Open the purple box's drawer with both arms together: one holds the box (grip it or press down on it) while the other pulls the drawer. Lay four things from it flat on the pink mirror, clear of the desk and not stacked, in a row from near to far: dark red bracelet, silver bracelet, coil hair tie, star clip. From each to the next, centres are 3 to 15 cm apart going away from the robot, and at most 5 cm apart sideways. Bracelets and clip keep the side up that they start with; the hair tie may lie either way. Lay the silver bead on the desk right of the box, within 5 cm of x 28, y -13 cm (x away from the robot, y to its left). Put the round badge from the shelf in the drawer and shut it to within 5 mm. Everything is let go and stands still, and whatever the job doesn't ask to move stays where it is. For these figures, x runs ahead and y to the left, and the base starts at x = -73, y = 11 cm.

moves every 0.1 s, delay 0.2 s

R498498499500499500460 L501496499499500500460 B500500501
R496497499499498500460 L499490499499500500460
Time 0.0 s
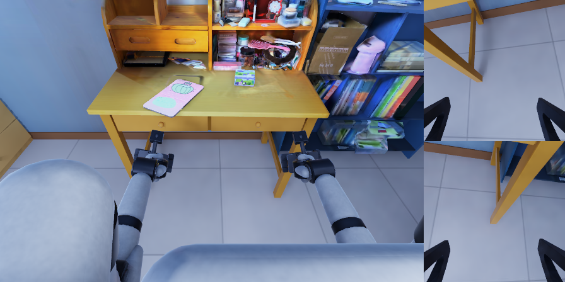C545 R583658383513567573598480501089e574603266 L446658383487568572598522497089e455602267

R491490497499496501465 L503481498498500499460
R482487496498492502485 L506476497496500499469
R474480494497489502500 L507473496495501499485
R470477490495486501500 L508471495495501498500
R464470490495483502500 L507468497496501498500e501498505
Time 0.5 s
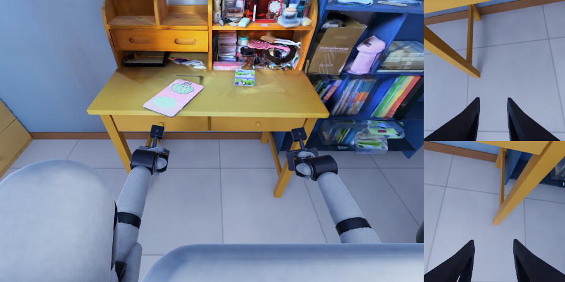C545 R579653382507568573598480509039e577603265 L448652381489572568598519496025e454602267

R463468489495482502500 L507468497496501498500e502498507
R462463491496482501500 L505469496495500499500
R462462492496482501500 L507467498495500499500
R462463491495482501500 L508466499496500498500
R462463491495482501500 L509467498496501497500
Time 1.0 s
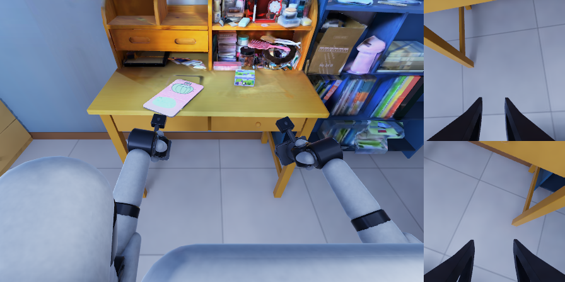C545 R560638377485574565591485539039e586598265 L453639378493580560599515492023e453601269

R461462491496482502500 L508468497496501498500
R462462491496482502500 L508467497496500498500
R463463490495482501500 L509467498496500497500
R462462490495481501500 L509467498496500497500
R464462492496483501500 L502467497495500500500
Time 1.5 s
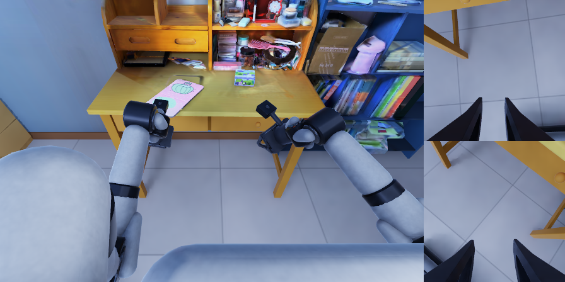C545 R540621371464579550574492566039e594587275 L459624375499585552599508489023e453596276

R468464493497485501500 L498469496497502500500
R484476497498492501500 L500477496495499501500
R489481498498494501500 L500476498497500500500
R494490497498497500500 L501481496495498501500
R489487495498495500500 L503477496497501500500
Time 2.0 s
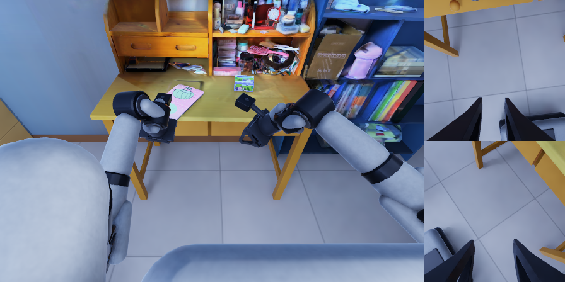C546 R523618371451580536556497583039e593582286 L460624377505588548599502486023e447596282

R493487499499497500500 L503481496495498501500
R495491499498498501500 L501481497496498501500
R498491500 L502483496496498501500
R497495497498499500500 L501483497497499501500
R496496496 L500486497497499501500
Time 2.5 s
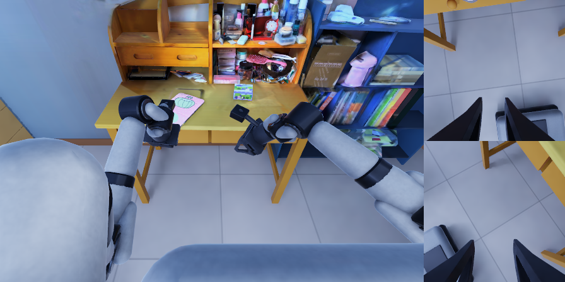C545 R522627365450580533552498585039e593582280 L465629371507590543599500485023e450596278

R497495499 L499488497
R498497499 L498491498
R499499498 L498492498498500501500
R499501498 L499492498
R500501497 L499491499
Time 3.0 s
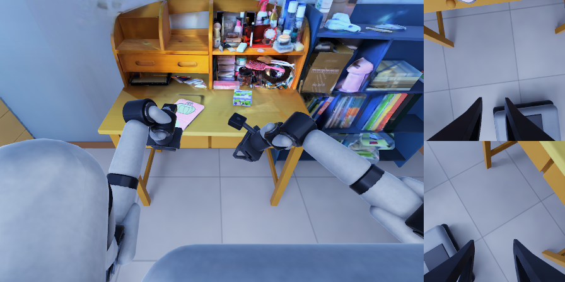C544 R518628369449581530549499587039e590578286 L463627373506591541599499488023e450591281

R499499499 L498493499
L498496500
L498498500
L497498500
L497498499
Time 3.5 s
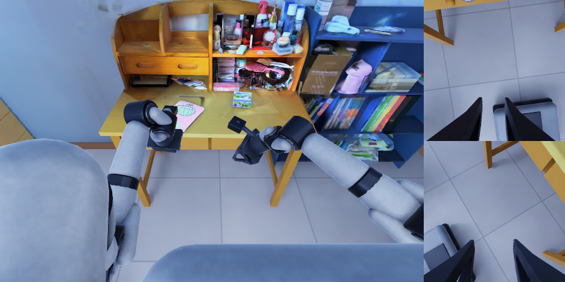C546 R522635366449581530550499587039e593584282 L467633371507592539599499486023e453596279

L497497500
L497498500
L497498500
L497498500
L497497500
L497497500
L498498499
L498498499
L498498500
L498497500
L498498500
L498498500
L498498500
L498498500
L498498500
L499498500
L499498500
L499498500
L499498500
hold
B504498500
B509496500
B513494500
B516492500
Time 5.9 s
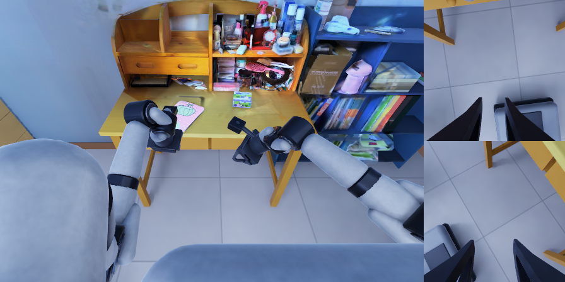C546 R522636366449581530550500587039e593584282 L467633371506592539599499487023e454596279

B517491500
B517491500
B517491500
B517491500
B517491500
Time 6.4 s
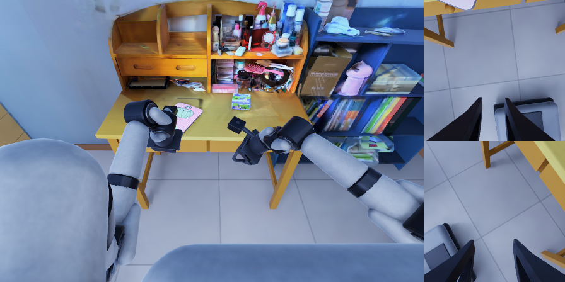C546 R519637368449581530550500587039e590585284 L464633372506592539599499487023e451597281

B517491500
B517491500
B517491500
B517491500
B517491500
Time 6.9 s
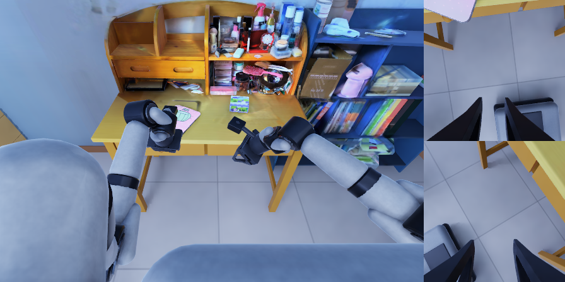C545 R520637366449581530551500586039e591585282 L465634371506592539599499486023e451597279

B517491500
B518491500
B518492500
B518492500
B517491500
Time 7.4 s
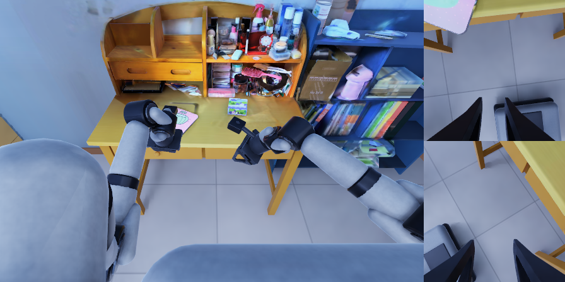C545 R523636366450581531551500586039e592584280 L468632371507592539599499485023e453596280

B517491500
B517491500
B517491500
B517491500
B517491500
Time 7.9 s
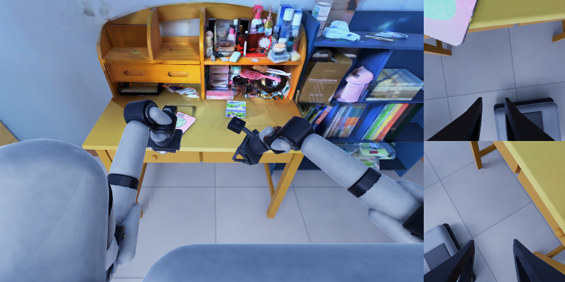C545 R518635367449581530550500586039e589584282 L464632371506592539599499486023e450596280

B517491500
B517491500
B517491500
B517491500
B517491500
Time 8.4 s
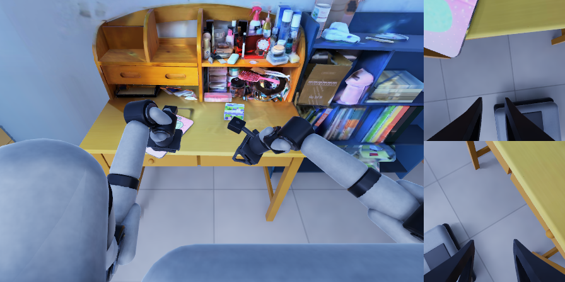C545 R519635368449581530551500586039e590583283 L464632372506592539599499486023e450595281

B517492500
B518492500
B518492500
B517491500
B517491500
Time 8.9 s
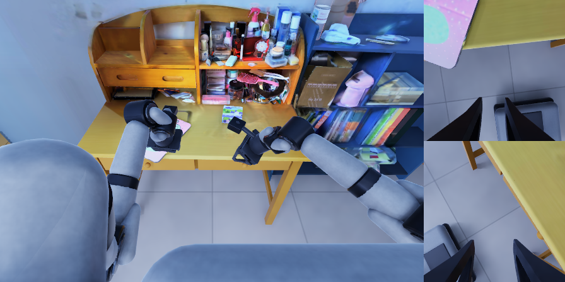C546 R519636366449581530551500586039e589584282 L464633371506592539599499486023e450596280

B517491500
B517491500
B517491500
B517491500
B517491500
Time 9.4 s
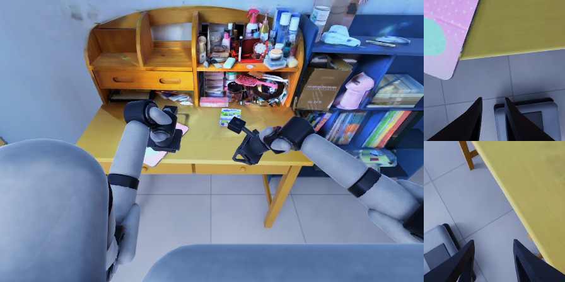C545 R522635369449581529549500587039e594583285 L467631373505592539599499488023e455595281

B517491500
B517491500
B517491500
B517491500
B518491500
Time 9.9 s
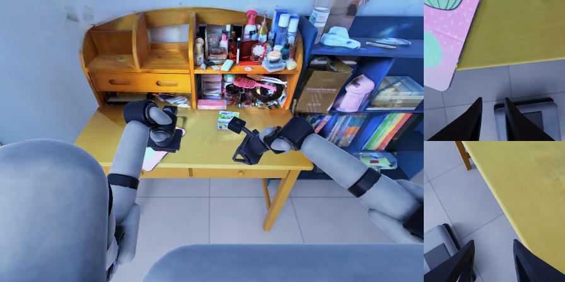C546 R525636368450581531551500586039e595584283 L470632373506592539599499485023e455596282

B518491500
B518491500
B517491500
B517491500
B517492500
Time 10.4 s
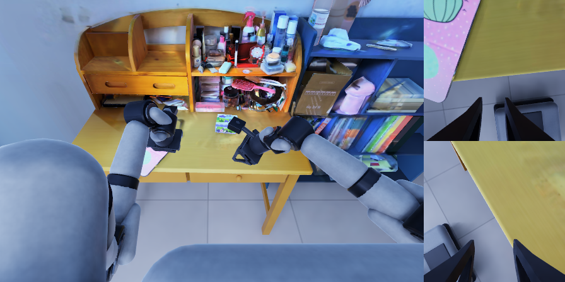C545 R516633367449581530550500586039e587581283 L461630372506592539599499486023e447593280

B517492500
B517492500
B517491500
B517491500
B517491500
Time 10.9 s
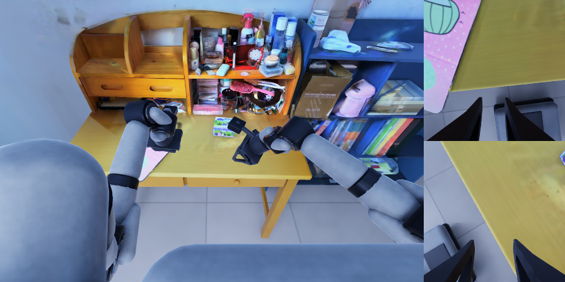C545 R521635366449581530550500587039e592583282 L466632370506592539599499487023e453595279

B517491500
B517491500
B517491500
B517491500
B517491500
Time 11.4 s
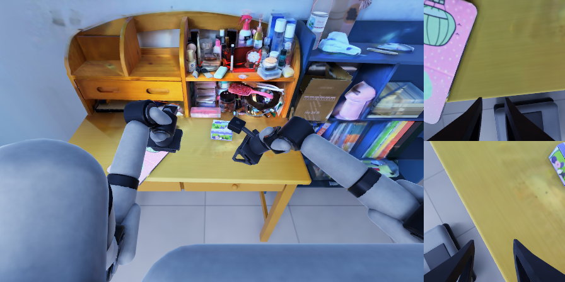C545 R522635366449581530551500586039e593583281 L468632371506592539599499486023e454595279

B517491500
B517491500
B517491500
B517491500
B517491500
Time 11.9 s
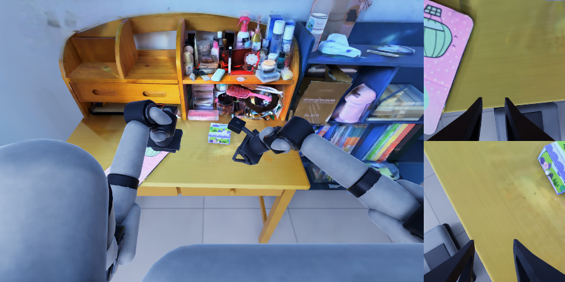C545 R521637368449581530550500586039e591585284 L466633373506592539599499486023e452597281

B517491500
B517492500
B517492500
B517492500
B517491500
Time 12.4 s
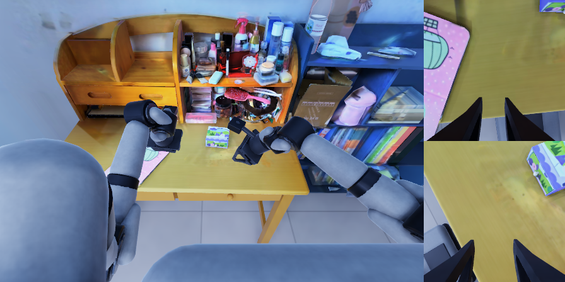C545 R522636367449581530550500587039e593584284 L467633372506592539599499487023e454596280

B518491500
B518491500
B518491500
B517491500
B517491500
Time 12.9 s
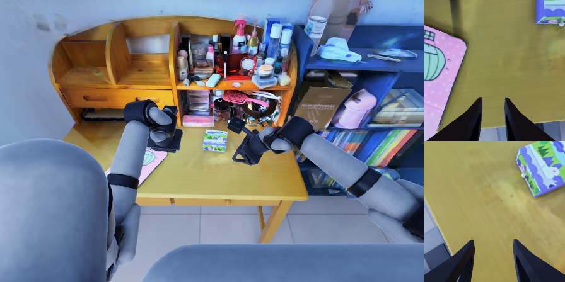C545 R520637370449581530550500586039e591585285 L465634374506592539599499486023e452598283

B517491500
B517491500
B517491500
B517491500
B517491500
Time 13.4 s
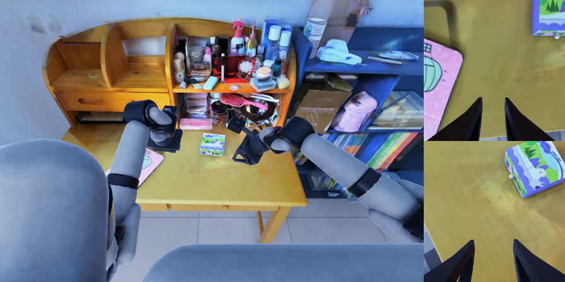C545 R523635362450581531551500586039e593583277 L468632368506592539599499485023e454595276

B517491500
B517491500
B517491500
B517492500
B517492500
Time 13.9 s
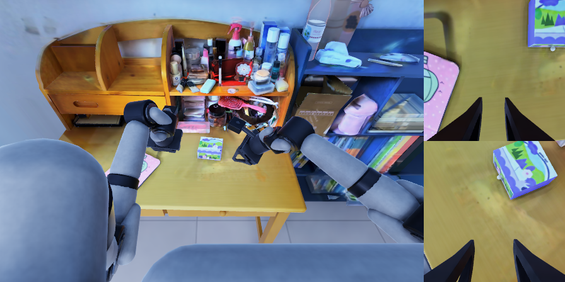C546 R519637365449581529549500587039e592586282 L464634369505592539599499488023e452598277

B517492500
B517491500
B517491500
B518491500
B518491500
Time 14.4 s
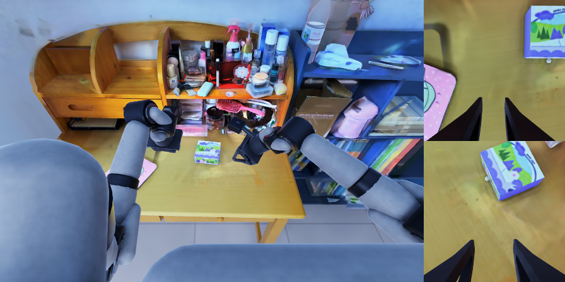C546 R523636364449581530551500586039e593584279 L468632369506592539599499486023e454596278

B518491500
B517491500
B517491500
B517491500
B517491500
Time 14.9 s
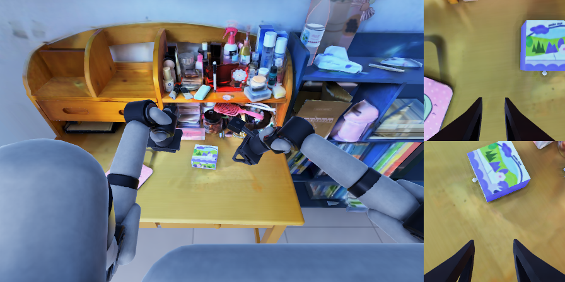C546 R522637363449581530550500587039e593585279 L468633368506592539599499487023e454597276

B517491500
B513493500
B508496500
hold
hold
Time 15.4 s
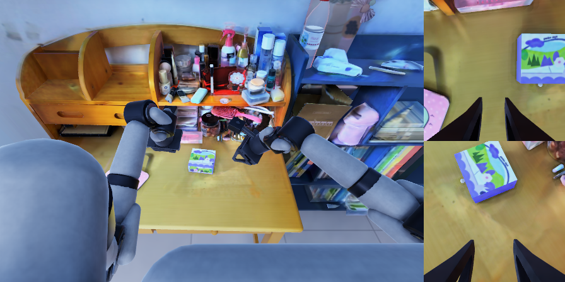C545 R525637369449581530550500586039e595585284 L470633373506592539599499486023e456597281

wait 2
R495500502500497500500 L503502498502500500500
R491501505500494499500 L505504496503500499500
R480501510499489497500 L512511490507500499500
R472499515500486497500 L515517486509500499500
R468497518500485497500 L519524480510500498500e511523458
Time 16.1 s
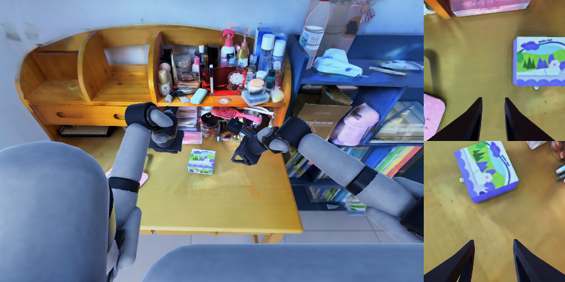C545 R523639369449582526546500589039e593583287 L472634373507590543599499486023e457599278

R469499517500485497500 L518525480512499499500e513522453
R475499513500488498500 L519521483509500498500
R476500510500489498500 L521520482509501497500
R476503510499487497500 L517518485513500498500
R478504508499488497500 L516520482510500499500e515510460
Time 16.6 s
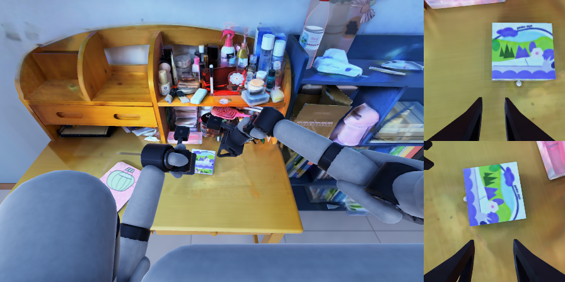C545 R510641377449585513524499597039e581577299 L481644365509580559599499487023e461608260

R477506507500494499500 L517524482509500499500e522509463
R479511505 L518518490511499497500
R484512501 L517516492508500497500
R490508501 L508515500503500499500
R494504503 L505512506e520503500
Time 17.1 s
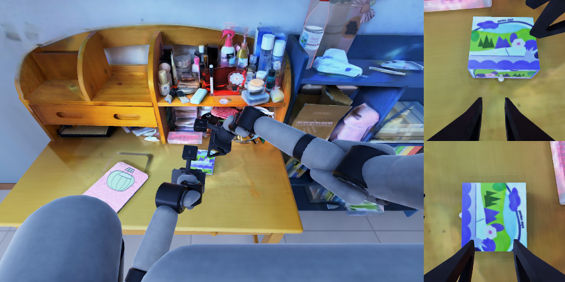C545 R500646380451587506512500599039e569574305 L489652359510566575599500487023e466611244

R496504502 L505507510e523503503
R496503501 L505503509
R497502502 L503506505
R498500502 L501505506
R499499502 L501502508e511500504
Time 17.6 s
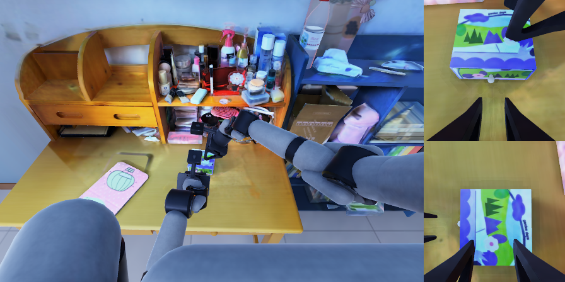C545 R498649380451587505512500599039e565575305 L492658361511565575599499487023e472613244

L500501509e513500504
L501502507
L501503503
hold
L500498502
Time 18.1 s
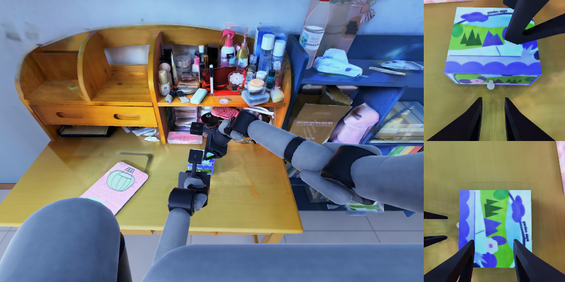C545 R498650380451587506512500599039e565575305 L492660364511565575599499487023e475613246

L500498502
hold
hold
R500504500 L499500504
R500508500 L499501507
R500508498 L499499507
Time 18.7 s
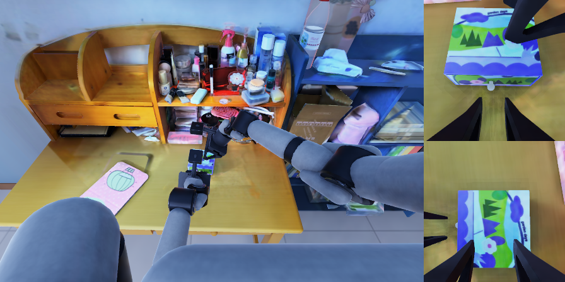C545 R498650381450587506512500599039e564575305 L492660365511565575599499487023e476613247

R499506498 L500498507
R499505500 L500499507
R500504500 L500499506
R501504499 L500499506e508499504
R502504499 L500499507e508499505
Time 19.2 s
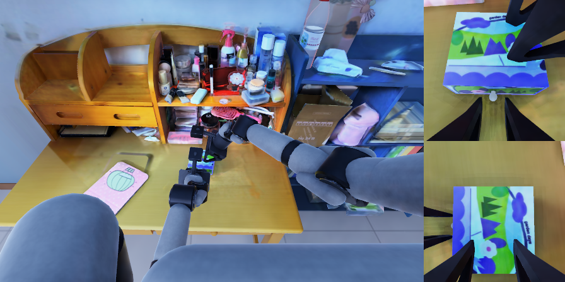C545 R498654380451587506512500599039e562575305 L492661368511565575599499487023e476613250

R502503499 L501499504
R502503499 L502499501
R502503498
R502503498
R502503498
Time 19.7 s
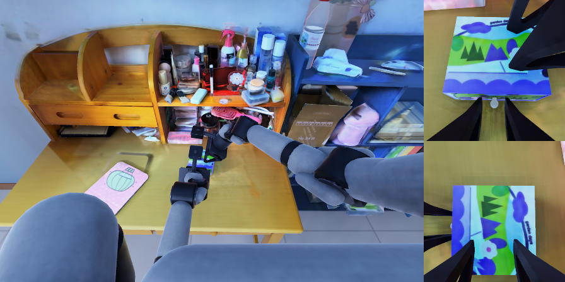C545 R498654381450586506512499599039e562576305 L492661370510565575599499487023e478613251

R502503498
R502503498
R503502498
R503503498 L500499500500500500494
R501502497 L500499500500500500494
R502502497 L500499501500500500488
R502502498 L500499500500500500490
R502502498 L500499500500500500492
R502502497 L500499500500500500495
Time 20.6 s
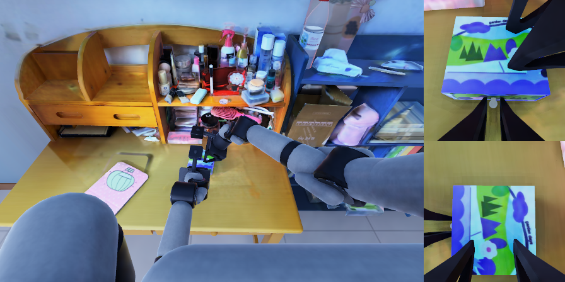C545 R498654381450586507512499599039e562576305 L492661370510565575599499487010e478613251

R501502497 L500498500500500500495
R501502498 L500499500500500500495
R502502498 L500499500500500500504
R502502497
R502502497 L499498495
R502502498 L498499489
R502502498 L497499481
R502502497 L496499477
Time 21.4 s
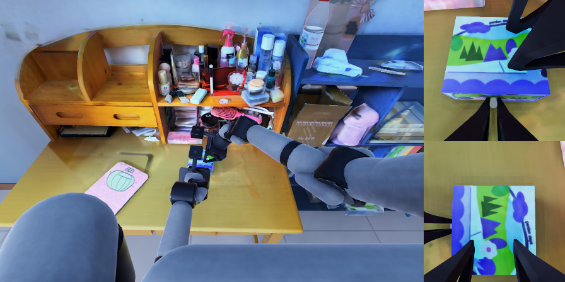C545 R498654381450586507512499599039e562576305 L492661369510565576599499487007e478613250

R502502497 L496499476
R502502498 L497499477
R503502498 L498499484
R503502498 L499500486
R502502498 L499499487
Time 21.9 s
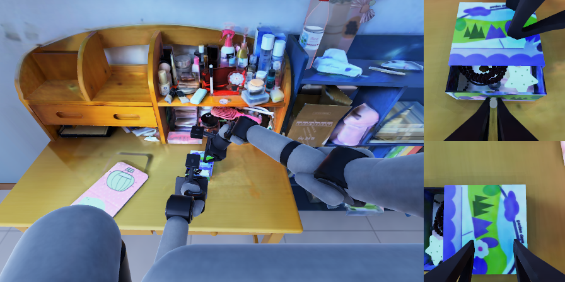C545 R497654381450586506512499599039e562576305 L490661360510564576599499487007e477613241

R502502499 L499500486
R502502498 L499500488
R503502498 L499499492
R503502498 L499499493
R503502498 L499499492e503498491
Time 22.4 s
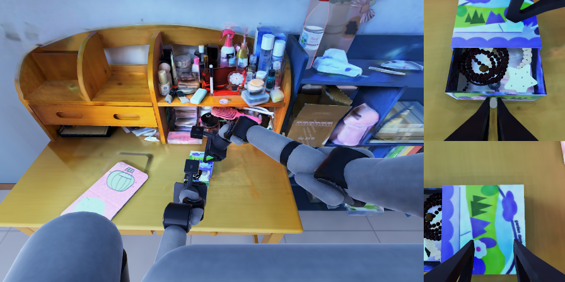C545 R497654381450586506512499599039e562576305 L489661355510565576599500487007e476613236

R503502498 L499499490e503498489
R502502498 L499499490
R502502498 L500499494
R503502498 L500499497
R503502498 L500498499
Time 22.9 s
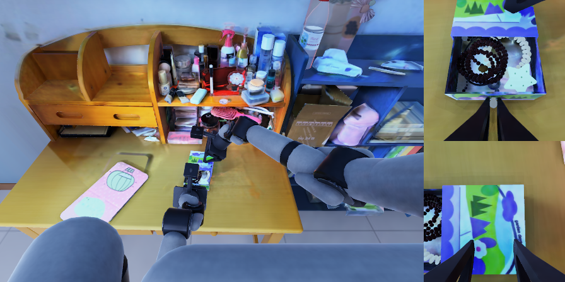C545 R497654381450586506512499599039e562576305 L490661351510565575599499487007e477613233

R502502498 L500498499
R502502498 L500498499
R503502498 L500498499
R503502498 L500498499
R502502498 L500498499
R503502498
R503502498
R502502498
R502502498
R503502498
R502502498
R502502498
R502502498
R503502498
R503502498
R502501499
R502501499
R502502498
R502502498
R502502498
R502502498
R502501498
R503501499 L499500497
R503501500 L499500494
R503501499 L498500492
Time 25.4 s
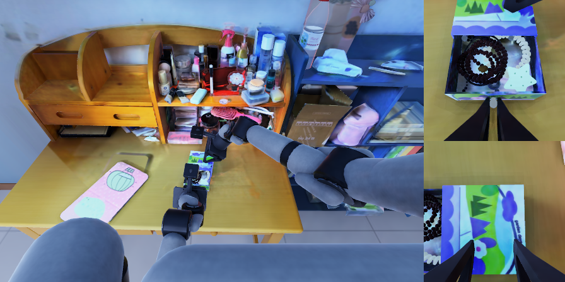C545 R497654381450586506512499599039e562576305 L490661351511565576599499487007e477612232

R502501499 L498500492
R503501499 L499500496
R503501499
R502501499 L500500500500500500515
R503501499 L500500500500500500515
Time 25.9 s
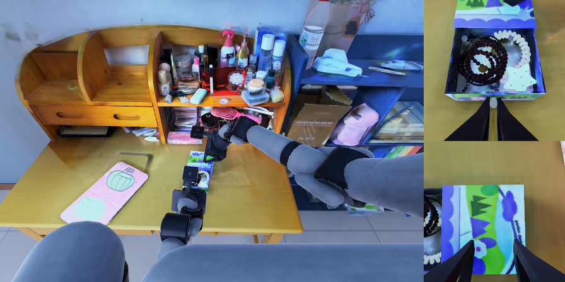C545 R497654381450586506512499599039e562576305 L489661348510565575599499487007e476612230

R503501499 L500500500500500500510
R503501500
R503501499
R502501499
R504494499
R505487499
R511478499500506501508 L499495496
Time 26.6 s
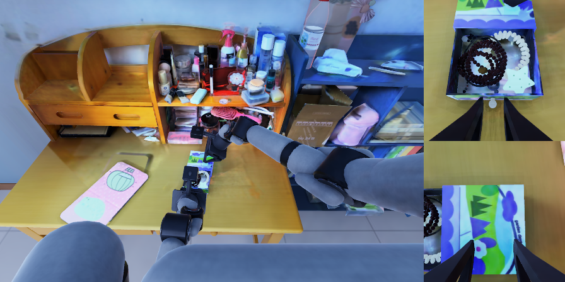C545 R498654381450586507512499599039e563576305 L489660348510565576599499487021e476612229

R510470500501509503508 L498490492
R515469502503514503505 L499481492496503501500
R520475500502518503500 L500476494491506502500
R519477498501519505500 L501473506489508503533
R520476500501519505500 L503474514488509503533
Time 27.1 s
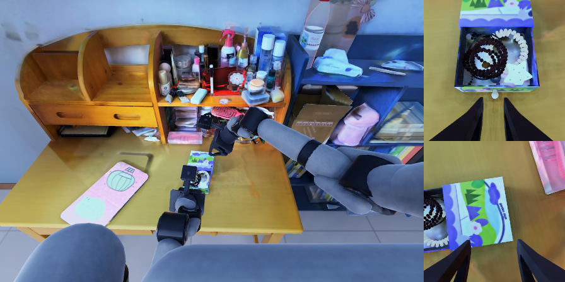C545 R504643381450585517529498596046e573578301 L488657345511568572599500485021e474612230

R517473502502518505500 L502483516487510504520e473496550
R513473501502518505500 L501488516487510505500e473492552
R510472502502518505500 L499496516486510506500
R507471503503518505500 L500498516486509506500
R501469506504518505500 L500497516486509506500
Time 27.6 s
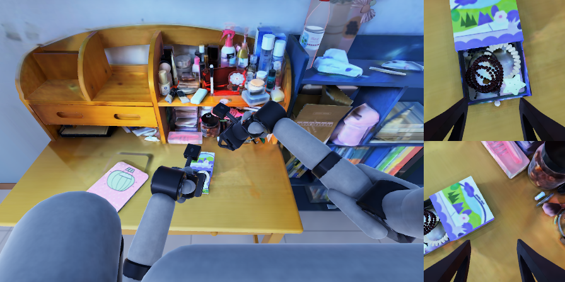C545 R515632382454581537560498580046e579586293 L489649351516584552595501470053e463610250

R496467506505518505500 L501497515486509505500
R494466508505518505500 L499498516488508505500
R492465510506518505500 L499500516489507505500
R493464511506518505500 L499504513493504503500
R493463511506518505500 L499506511
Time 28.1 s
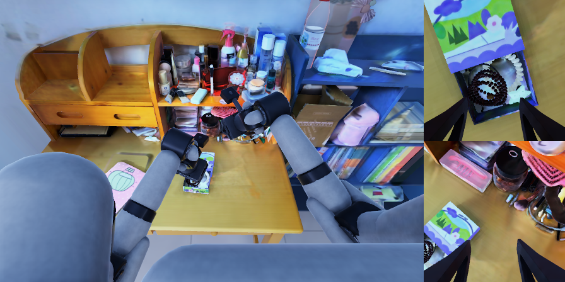C545 R517619386466575557584496554046e568595289 L489650358515595528589500455053e456601272

R494465512506518505500 L501505505
R494466512506518505500 L502502500
R495472515505517505500 L503499499
R495476519505515504500 L503500499e496495502
R495488521502508503500 L503500499e495495503
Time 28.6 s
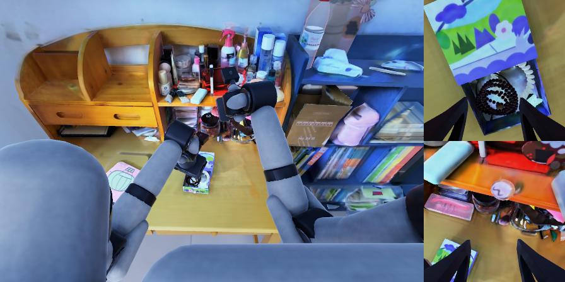C545 R516604391484566573597497523046e548597287 L488652362513596524589500454053e455597279

R495495519e481486507
R498497517e485488506 L496500500
R492493514 L498500500
R494496512
R499494508
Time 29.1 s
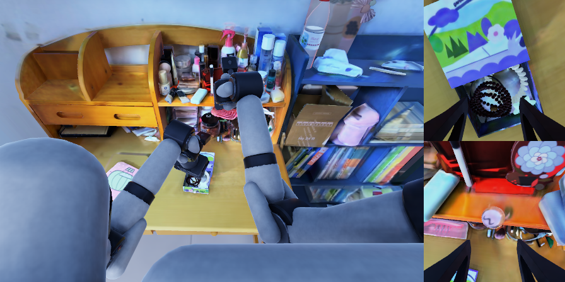C545 R515602400492565576599498512046e537592290 L490652362515596524588498453053e454596280

R497492507
R496494508
R497495510
R497495509 Le494494502
R497494508e493493503 Le494494503
